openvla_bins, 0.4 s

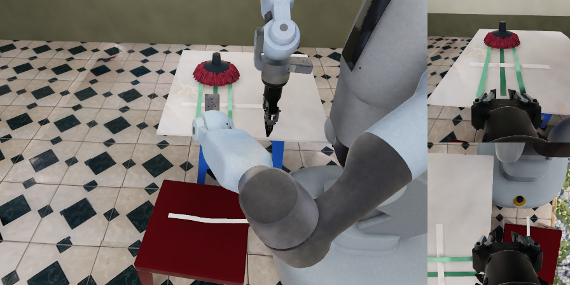R 168 -40 923, 2 72 70, -3 70 -71, 40. L 0 -65 1019, 1 -11 99, 100 0 -1, 32. Camera 692, 0 -72 -70

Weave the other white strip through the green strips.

126 217 108 127 124 127 100 129 127 128 129 128 128 79
